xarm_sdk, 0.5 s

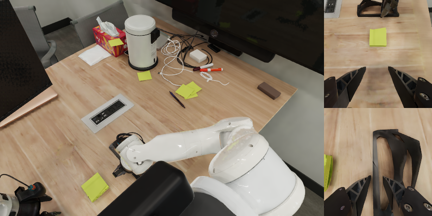R 356 -135 17, 36 -2 -93, 0 -100 1, 28. L 380 144 102, 0 -39 -92, -100 0 0, 56. Camera 9 12 815, 46 -44 -77, -69 -73 0
right.set_servo_cartesian([355.9, -135.5, 16.9, 179.1, -21.0, 0.1])
right.set_gripper_position(302)
left.set_servo_cartesian([380.1, 143.6, 102.0, -179.8, -22.9, -89.8])
left.set_gripper_position(598)

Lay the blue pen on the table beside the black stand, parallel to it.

right.set_servo_cartesian([377.6, -194.9, 70.1, 179.8, -21.8, -1.7])
right.set_gripper_position(308)
left.set_servo_cartesian([380.0, 143.5, 102.0, -179.9, -23.0, -89.8])
left.set_gripper_position(593)
